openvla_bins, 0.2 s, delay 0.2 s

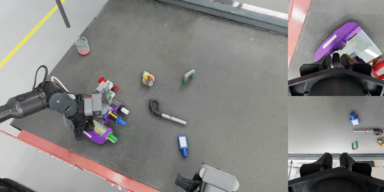R 178 206 556, 31 -37 88, -92 -33 18, 14. L -198 100 745, 24 46 85, -16 -85 51, 18. Camera 760, 0 -49 -87

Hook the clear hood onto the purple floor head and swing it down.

128 128 128 128 128 128 46 128 130 127 125 128 128 107
